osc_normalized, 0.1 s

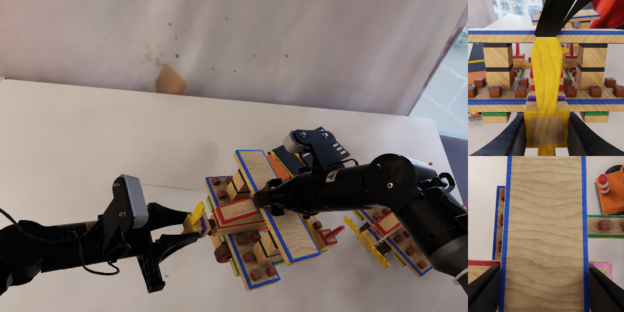R 280 -71 265, 27 58 -77, 45 -78 -43, 63. L 204 67 266, 45 -78 -43, -87 -49 -2, 31. Camera 2 -36 733, 60 8 -79, 13 -99 0

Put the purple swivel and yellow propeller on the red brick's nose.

[0.000, 0.000, 0.000, 0.000, 0.000, 0.000, 0.55, -0.002, -0.001, -0.004, 0.000, 0.000, 0.000, 1.00]
